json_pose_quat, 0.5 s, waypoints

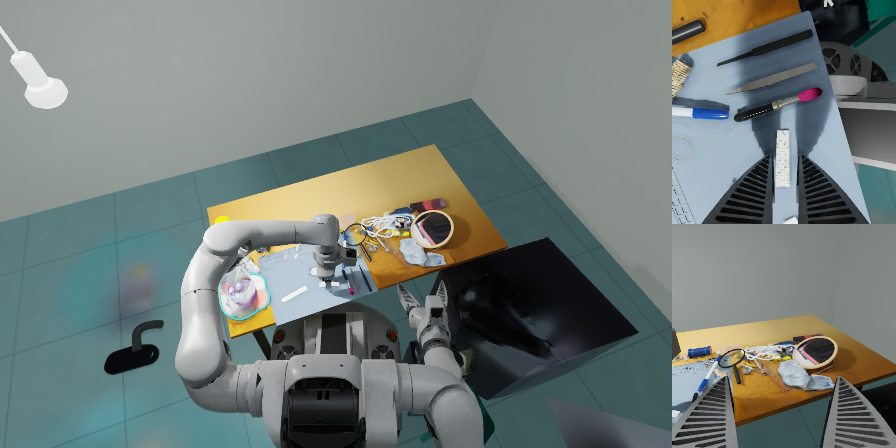R 368 -269 193, 92 0 -39, 0 -100 -1, 119. L 460 16 20, -1 1 -100, -100 -4 1, 27. Camera -169 -34 1287, 57 2 -82, 0 -100 -2
{"right": {"position": [0.368, -0.269, 0.193], "rotation": [0.004, -0.834, 0.002, -0.552], "gripper": 0.119}, "left": {"position": [0.460, 0.016, 0.020], "rotation": [0.001, 0.721, -0.693, -0.005], "gripper": 0.027}}

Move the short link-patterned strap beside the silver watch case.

{"left": {"position": [0.464, 0.013, 0.018], "rotation": [-0.001, 0.719, -0.695, -0.001], "gripper": 0.029}}
